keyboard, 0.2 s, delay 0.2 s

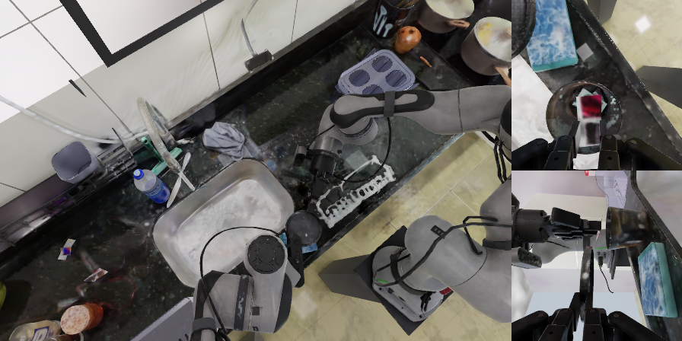R 163 902 182, -31 3 -95, 1 100 3, 10. L 19 917 26, 0 100 -2, 2 -2 -100, 24. Camera 1027, 0 95 32, 100 0 0

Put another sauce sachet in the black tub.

R> x9 L> a1 r1 x23
